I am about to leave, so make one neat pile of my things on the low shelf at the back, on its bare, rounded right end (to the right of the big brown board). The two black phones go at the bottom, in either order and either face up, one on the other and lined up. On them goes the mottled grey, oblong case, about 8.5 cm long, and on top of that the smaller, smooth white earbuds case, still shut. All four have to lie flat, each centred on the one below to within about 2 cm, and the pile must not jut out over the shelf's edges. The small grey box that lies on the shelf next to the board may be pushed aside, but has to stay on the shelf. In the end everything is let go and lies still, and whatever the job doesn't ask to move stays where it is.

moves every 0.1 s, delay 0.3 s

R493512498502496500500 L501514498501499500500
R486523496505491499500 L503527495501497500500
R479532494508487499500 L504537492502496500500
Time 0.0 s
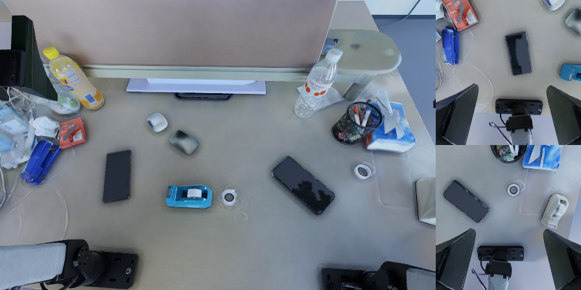C562 R593565302503589546600502491087 L414567313500590543600501497087

R475526497513484499500 L504532495507495501500
R474523502517483500500 L504530499510495502500
R481513507515487501500 L502517503510495502500
R480515508514487501500 L501519505510495502500
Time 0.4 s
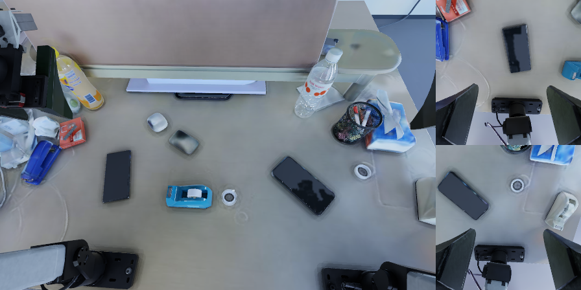C562 R589578298499589545600502499087 L415581308501593538600499499087

R478518509514485502500 L501523505509494502500
R473526504514483502500 L502533499508494502500
R479515504512486502500 L501521501507495502500
R479513506514486502500 L500519504509495502500
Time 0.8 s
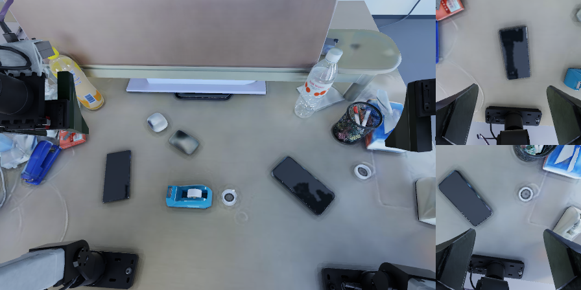C562 R583587297493585552599502511087 L417592307500591542600499502087

R477516507515485503500 L500522505510494502500
R472526502514483504500 L501532500508494502500
R477515504512486503500 L501521502507495502500
R477513507513485504500 L500520505508495502500
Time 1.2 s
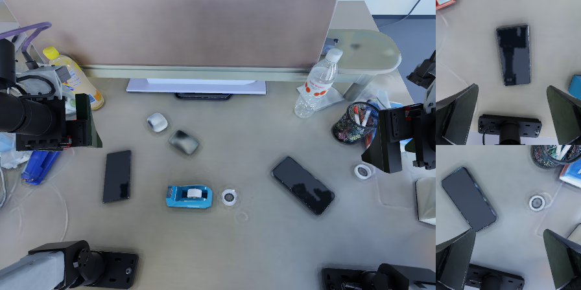C562 R578597295485581557597502523087 L418603304498590543600500506087

R475515508514484504500 L500523506510494502500
R471525503514482505500 L501532501509494502500
R476515503512486504500 L500521503507495502500
R476512506514486505500 L500520507508494502500
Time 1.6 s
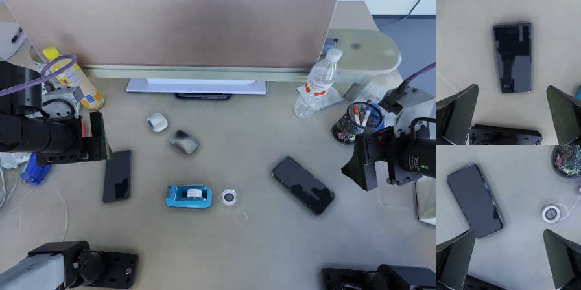C562 R572606294475577559594503535087 L419614302496589545600500509087

R474513508515485506500 L500522509510494502500
R472520504514483506500 L501531504508494502500
R476514504512485505500 L500522504508494502500
R478506507513487505500 L498505511509495502500
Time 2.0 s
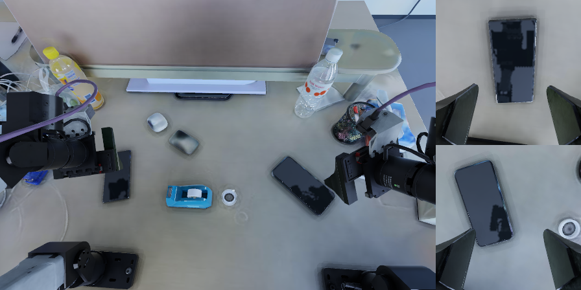C562 R566616292465572560589504546087 L420625300494589546599500513087

R479502509513488505500 L498495514509496502500
R480504506512488505500 L497493512507497502500
R482503505510489505500 L498494507505498502500
R484501505509491504500 L497495505503498502500
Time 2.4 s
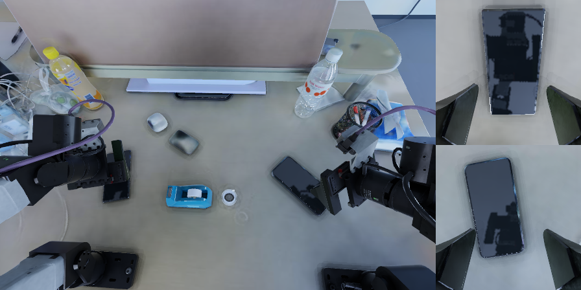C562 R561625291457568559583505555087 L421632299492588548599501516087

R485500505508492504500 L498496503503498502500
R486500504507492504500 L498496503503499501500
R488501503506493503500 L499497502
R488501502506492503500 L499498501
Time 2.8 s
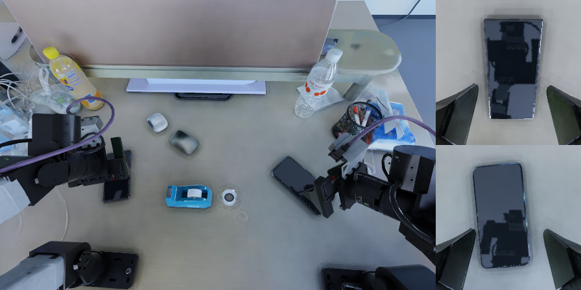C562 R557628291451563560579504561087 L421632300490586549598501517087

R488501501506492503500
R489499501505493503500
R491497502504495503500
R492495502504495502500
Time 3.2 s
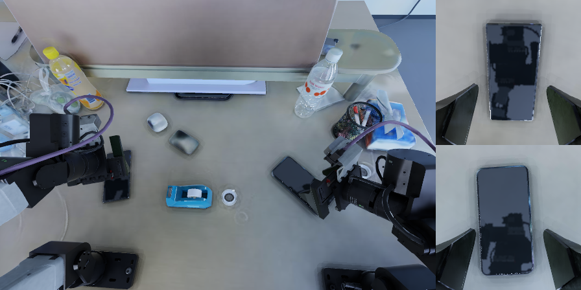C562 R556630291448561560577504563087 L420631301490585552598501518087

R493495501503496502500
R493496500503496502500
R493496500503496502500
R494497500502496502500
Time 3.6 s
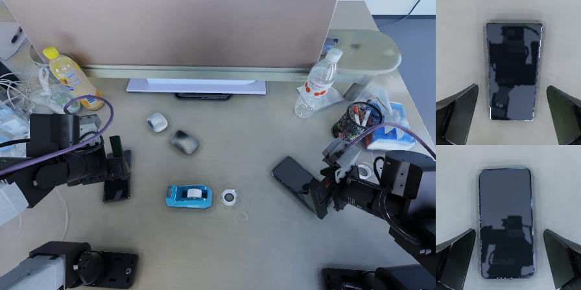C562 R555631291447560560577503564087 L420631301490585551598501518087

R496497501502497501500
R498498501
hold
hold
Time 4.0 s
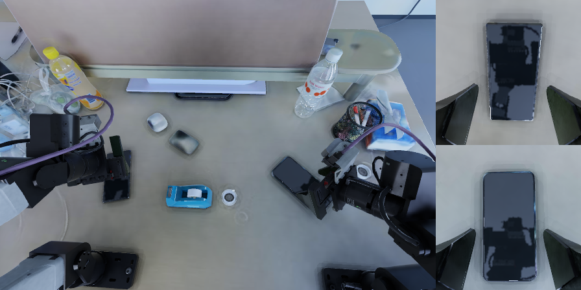C562 R554630291444558559574504567087 L420631301490585551598501518087

hold
hold
R498506503 L500506500
R495510506 L500510500
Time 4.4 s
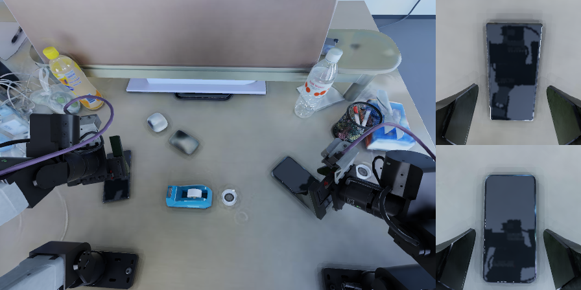C562 R553629292443558559574503568087 L420631301490585551598501518087

R494512507 L501512501
R498508507 L501508503
R502505507501504500500 L501507505
R503503508502505500500 L500508504
R504509504501505500500 L501509503
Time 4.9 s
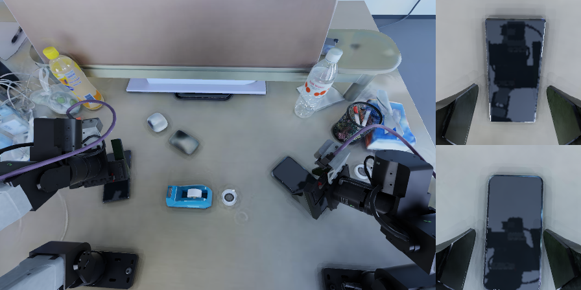C562 R551634292441559556571504570087 L420634300490585551598501518087

R504511502500505499500 L501510502
R504510503500504499500 L501509503
R504512501498504499500 L500508503
R505511499497504499500 L500506503
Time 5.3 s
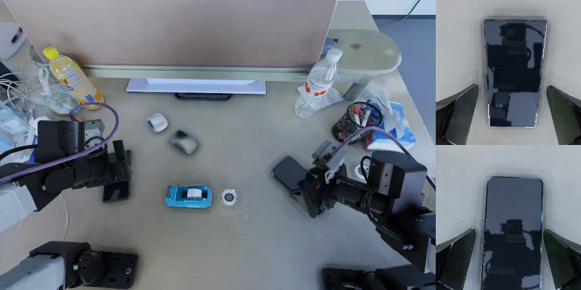C562 R551634293441556558571502570087 L420636300490585551598501518087

R505506500498504499500 L500503503
R504503501499504500500 L501502502
R504503501498504500500 L501503501
R504503500498504499500 L501503501
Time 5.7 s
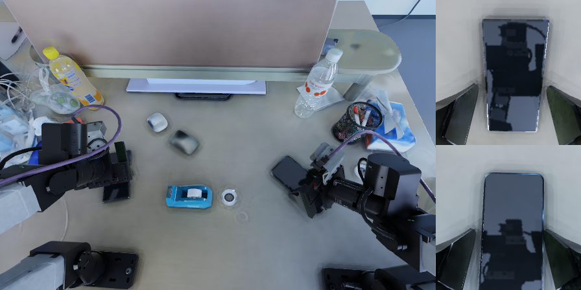C562 R551636293442557558572502570087 L420637300490585552598501518087

R504503500498504499500 L500503501
R504502501498504499500
R503502500499503500500
R502501500
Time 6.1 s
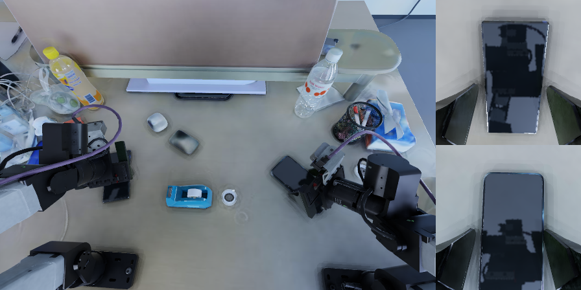C562 R551637294442557559572502569087 L420638301490585551598501518087

R501501499
hold
R501501499500500500478 L501500499499500500473
R501501499500500499478 L501500499499500500473
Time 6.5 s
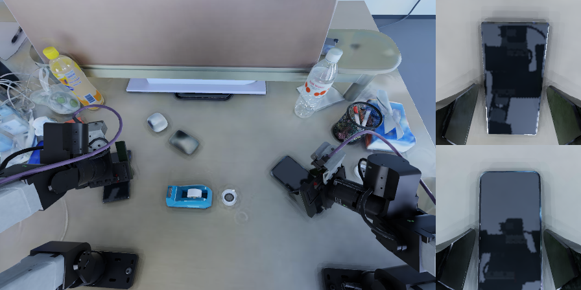C562 R552637294444557559574503567087 L420638301490585552598501518087

R500501499499500500486 L500500499499500500483
R500501499499500500489 L500500499499500500489
R500501499499500500489 L500500499499500500489
R500501499499500500489 L500500499499500500489
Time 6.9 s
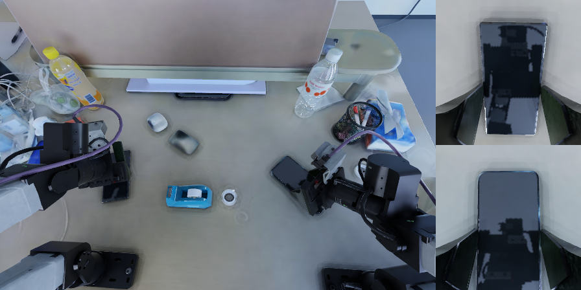C562 R552637294444557560574503567077 L420638301490585552598501518072

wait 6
R500494499 L500493499
R500487499 L500486499
R500472499 L500471499
R499457503 L500457501
R498459508 L501460505504500500490
R497467510505499501490 L501471507506500500490
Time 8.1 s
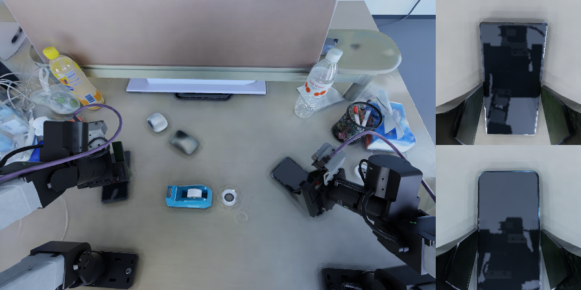C562 R552636291445560558574504567077 L420637299489587548598502518072

R498481508504499501490 L500486502504500500490
R498484508504499501490 L500491501
R497480513507499501490 L500490505505500500490
R496478515509499502490 L500489508506500500490
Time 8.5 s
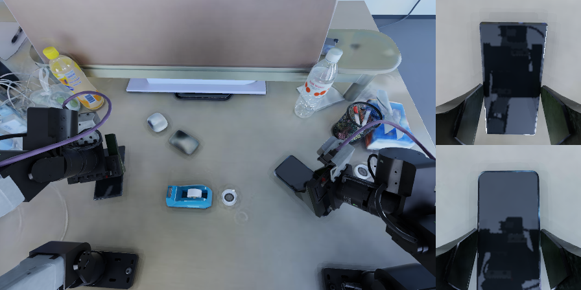C562 R553631290445562556575506566077 L420629299489587548598502518072

R496478516509499502490 L500490508505500500490
R497482513508499501490 L500492507504500500490
R497488510506499501490 L500494507503500500490
R498493506504499501490 L500494506503500500490
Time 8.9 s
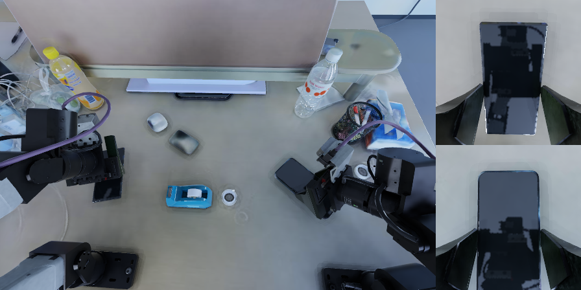C562 R552629291445562557575506566077 L420628299489587548598502518072

R498495504503499501490 L500495505
R498496503 L500497504
R498497502 L500499503
R499498501 L500499502
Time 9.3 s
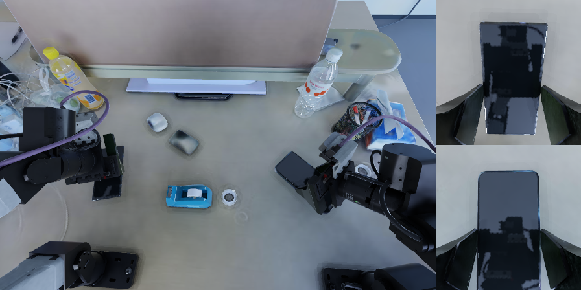C562 R552627293445559559575504566077 L420627300489586550598502518072

L500499502
L500500502
L500500502
L500499502
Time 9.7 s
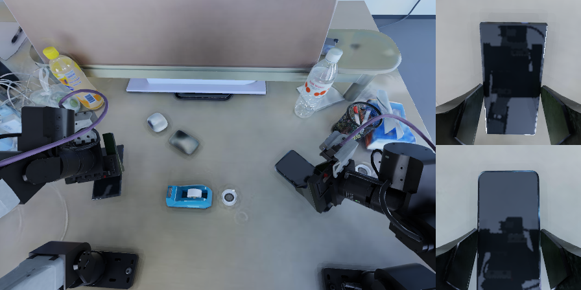C562 R552626294444558559574503567077 L420627300489586550598502518072

hold
hold
hold
R506489506500502499490 L512498506500499500490
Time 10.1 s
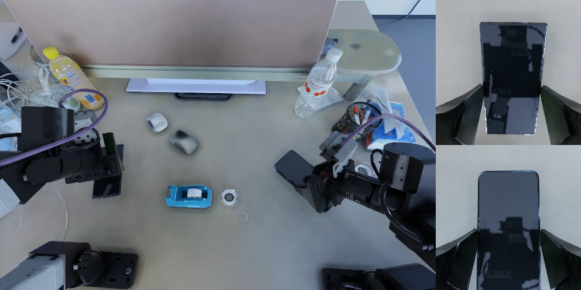C562 R552626293444558559574504567077 L420627301489586551598502518072

R512478512500505499490 L524496512500497500490
R518468516500507499490 L535495517500495500490
R520468514498508499490 L535497517499492500490
R520474508494508499490 L533498516499489501490
R514489500492505500490 L519500510499489502490
R514491500491505500490 L519501509498489502490
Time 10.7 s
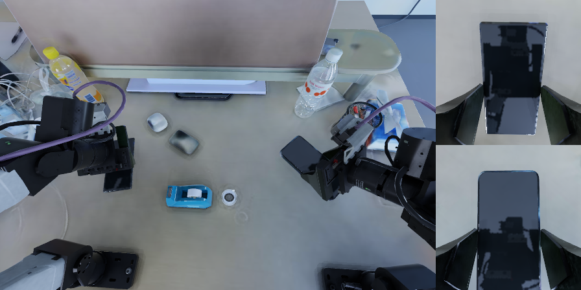C562 R556614301448553567578499562077 L432624306492585552599500515072

R515492501490506500490 L520502508497489503490
R518484506490507500490 L528502510496490503490
R514488504492506500490 L519504503496492503490
R514489505492506500490 L516505501496491504490
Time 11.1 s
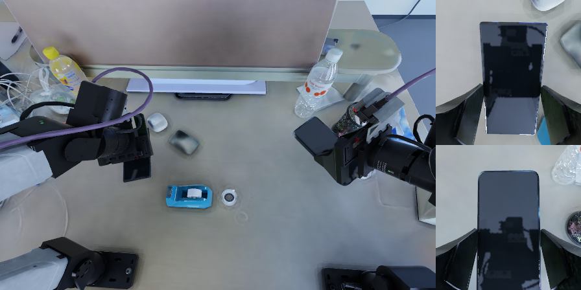C562 R560605305452553570582500557077 L442622312490584553598499521072

R515491504491507500490 L517506500495490506490
R519485509490509500490 L526505503495491506490
R516490506492507500490 L517506500495493506490
R517490508492508500490 L514507499495492506490
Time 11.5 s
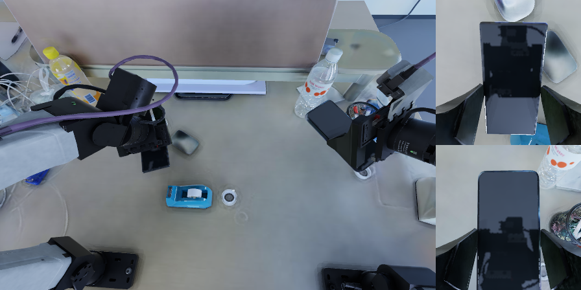C562 R565595310456553573585500552077 L453620317489584553597497525072

R519493509490509501490 L514509499494491507490
R522488514490511501490 L522510502494491508490
R518494510491510500490 L515510498495493507490
R519495512492510500490 L512512498495492508490
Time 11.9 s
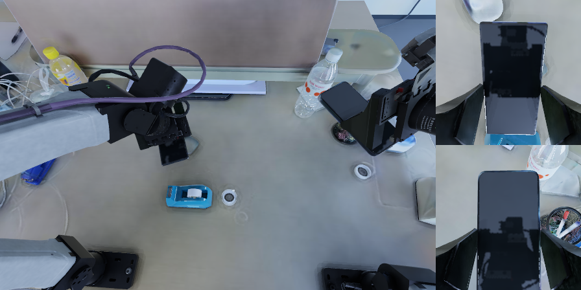C562 R569586315460553575588499548077 L464619321488584553596496529072

R521498515491510501490 L512513499495492508490
R526494523491512501490 L521515503495492509490
R522499516491511501490 L513515498495494508490
R520502518492511501490 L511518497494493509490
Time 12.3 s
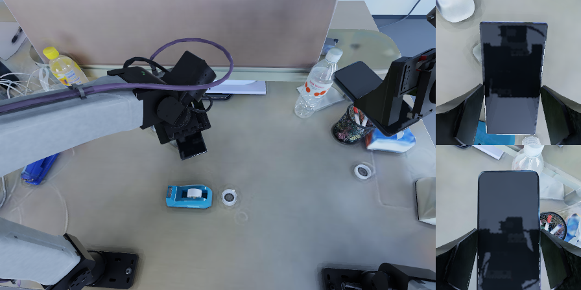C562 R573577322464553577591500542077 L475618325486584552594495533072

R521506522491511501490 L510521499494492510490
R526506531491512501490 L517524504495492510490
R523509523492511501490 L509524498495494510490
R522513522492511501490 L502525495495494510490
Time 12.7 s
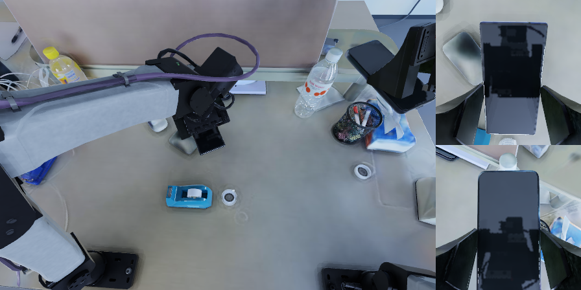C562 R578572330469553579593500536077 L486620329485585551593494537072

R522516525493512501490 L497526495494494511490
R525516536493513501490 L500529499495494511490
R522517528494511500490 L497527496495496511490
R522519529495512500490 L493525493495497511490
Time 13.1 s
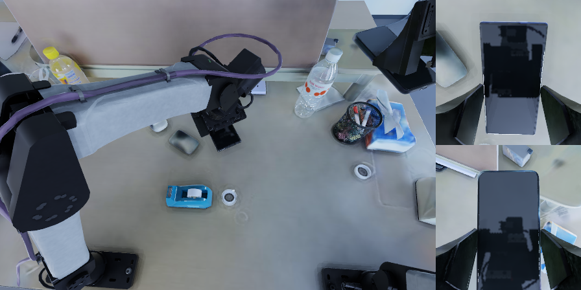C562 R583570339474554580595501530077 L495623332484585550591493541072

R522520531496512500490 L489521492495497511490
R525519540498514500490 L491520494496497510490
R522518533498512499490 L488520493496497510490
R521521532498512499490 L485523490495498511490
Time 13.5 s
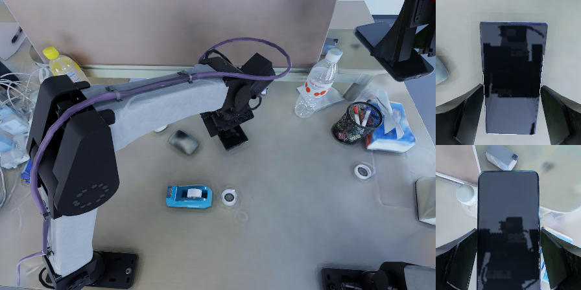C562 R588574348479557580597503523077 L500627334483585550590493543072

R521521534498513499490 L483526489495498511490
R523523542499514499490 L483528490495498511490
R520522533499512499490 L483526490496498511490
R520525531498512500490 L482528489496499511490
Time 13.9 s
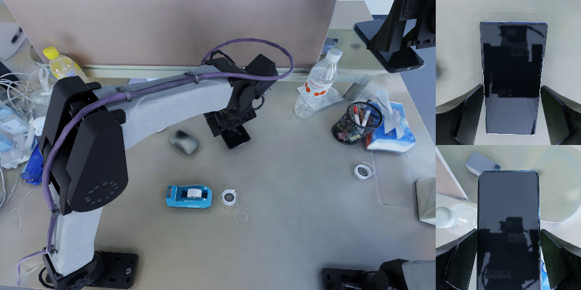C562 R592578358485558580599503516077 L501629335482585549590493544072

R519526533499513500490 L482528490496499511490
R521526541500514499490 L482530490496499511490
R517524531499512499490 L482529489496499511490
R516527530498512499490 L482529489496499511490
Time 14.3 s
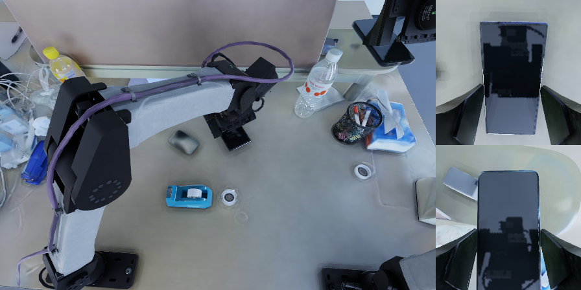C562 R596583368491558581600504508077 L501631335482585549589494544072

R515528532498512499490 L481528489496499511490
R516530539499512499490 L482527489496499511490
R513529530499511499490 L481527489495499511490
R509524516498509499490 L481526489495499511517
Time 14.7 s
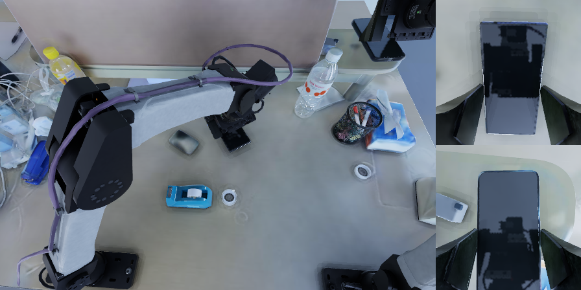C562 R600588378497558582600504501077 L501632335482585549589494544072

R506516506498507499490 L481525488495499511517
R504509505499505499490 L482524488496499510513
R503508505499505499490 L481524488495499510500
R503508505499505499490 L483523488495499510500
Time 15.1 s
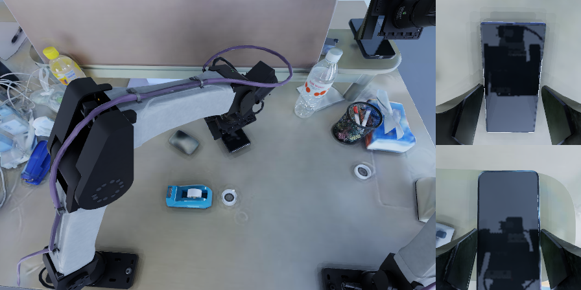C562 R602594384502558581600503496077 L501633335481585549589494544087

R503510504498505499490 L487518490496499507500
R503512503498504499490 L491510493497500505500
R502512502498503500490 L492509493496500504500
R502507500 L492509493496501504500
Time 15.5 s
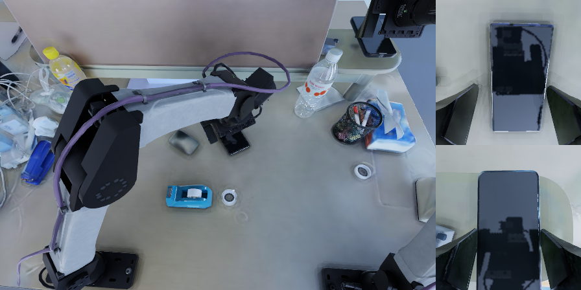C562 R603593385504557582600503494077 L499636334477584549589498545087

R502502500 L492509493496500504500
L492502493496500504500
L492497493496500504500
L492490493496501503500
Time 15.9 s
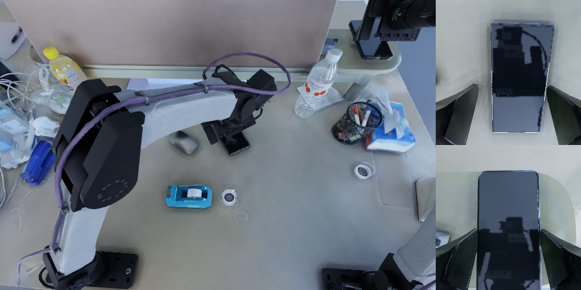C562 R603595385506559581600503491077 L499636334476584549589498546087

L492483493496501503500
L494473492496501503500
L497464491497501503500
L499454489
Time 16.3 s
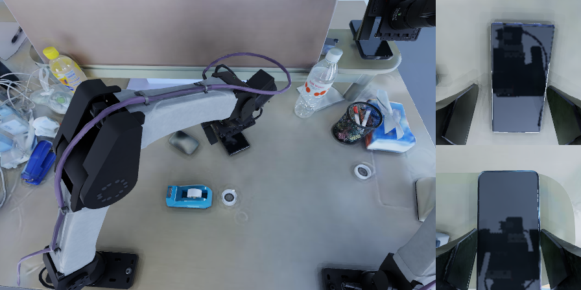C562 R603595386506558581600503491077 L498636334475584549589499546087

L504446490502501497500
L497443487503501495500
L490436487505500493500
L484429487507499490500
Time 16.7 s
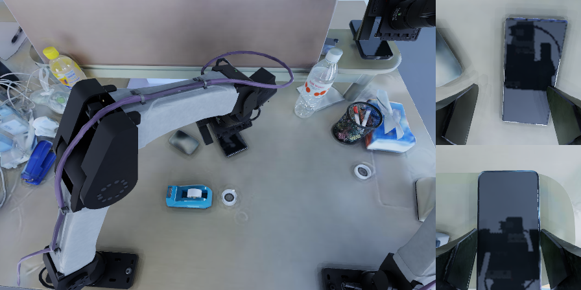C562 R603595386506558581600503491077 L494632329468585542589511545087

L489439492507499490500
L484449494507499491500
L478458493506500492500
L470459490505500493500
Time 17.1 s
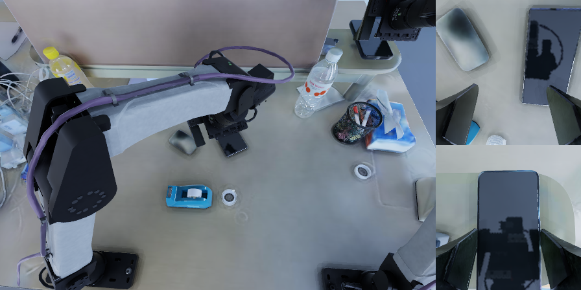C562 R603595386506558581600503491077 L489621323468585542589511544087

L482458500507500490500
L483457503509500489500
L479461501508501490500
L471464497507501490500
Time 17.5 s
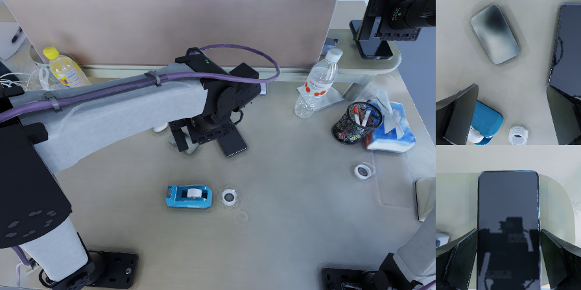C562 R603595386506558581600503491077 L479617317466585540588514545087

L483464504508501489500
L484465505509501488500
L483467503509502488500
L473469499508502489500
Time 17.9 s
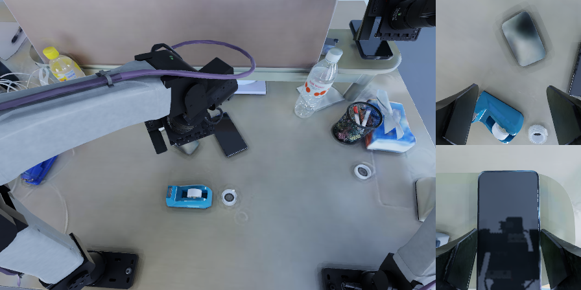C562 R603595386506558581600503491077 L467613313465585539588515546087

L484469504509502489500
L485468505509502489500
L483471503509503489500
L473472500508502489500
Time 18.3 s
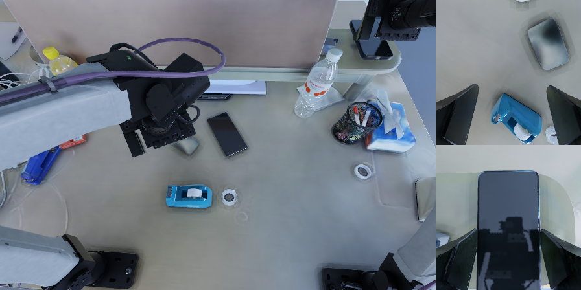C562 R603595386506558581600503491077 L456610310465585539587515546087

L483471504509502489500
L484470505510503490500
L481473503509504491500
L471473499509503491500
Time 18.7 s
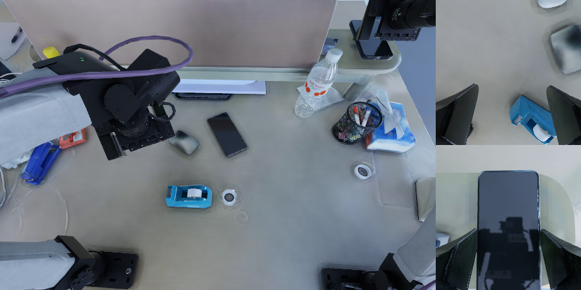C562 R603595386506558581600503491077 L446607307466586538587514547087

L482473503510503491500
L483472504511504491500
L480474503510505492500
L474475501510504492500
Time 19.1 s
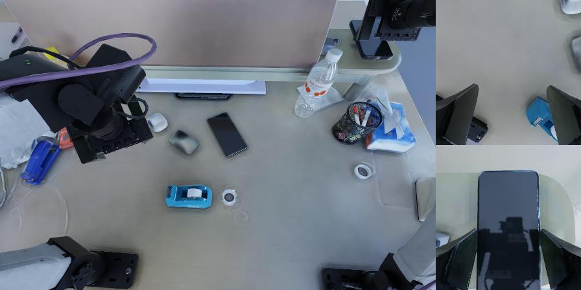C562 R603595386506558581600503491077 L435605304466587537587513548087

L481473505511504492500
L488474507512506492500
L490477508511506493500
L490477507511505494500
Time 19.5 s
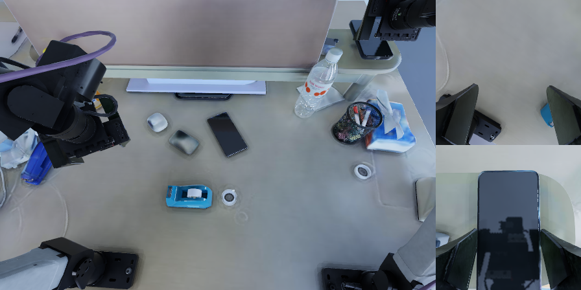C562 R603595386506558581600503491077 L425603301467587536587512549087

L492476509513505494500
L495476510513505494500
L497477510513504494500
L498477512513504495500
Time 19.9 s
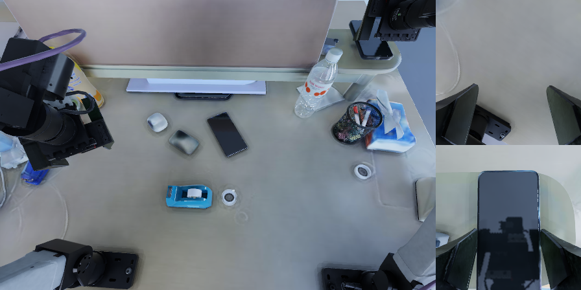C562 R603596385506559581600503491077 L420602299469589535587512547087

L499477512514504495500
L498477512514504495500
L498477512514503495500
L500477513514503496500
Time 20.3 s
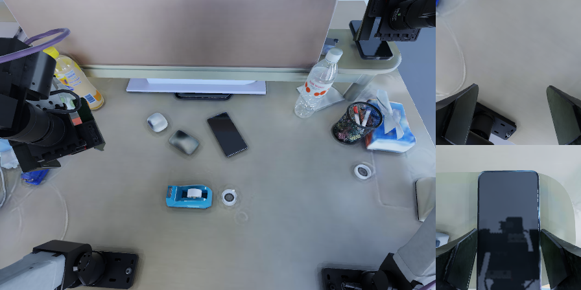C562 R603596385506559581600503491077 L417601298471589534588511546087

L503478514514503496500
L505478514515503496500
L505478514515503496500
L505478514515502496500
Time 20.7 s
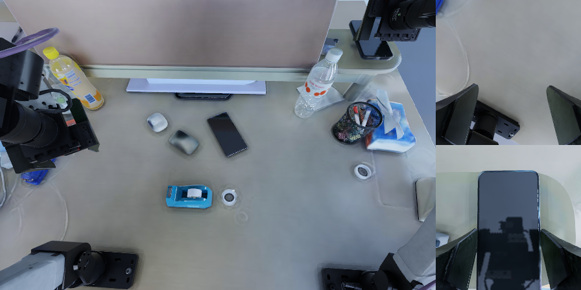C562 R603596385506559581600503491077 L415601298471590534588511546087

L505478515515502496500
L504480514513501497500
L503484513510501498500
L502489511507501498500
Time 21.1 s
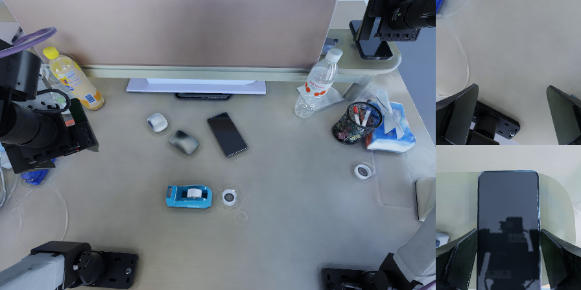C562 R603596385506559581600503491077 L415599298473589538589508545087

L501491508505500499500
L500493505503500500500
L500496502
hold
